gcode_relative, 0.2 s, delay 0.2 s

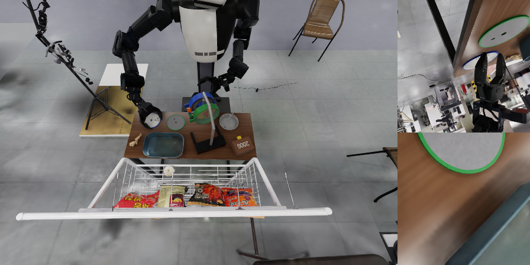R 410 -345 7, 35 40 -85, 75 -66 0, 91. L 172 -59 78, 29 -93 -24, -31 -33 89, 91. Camera 955 -73 953, -46 1 -89, 3 100 0

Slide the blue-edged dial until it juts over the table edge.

T1 G91 G1 X-7.3 Y-22.6 Z0.2 A-0.2 B0.2 C-14.5 S91.4
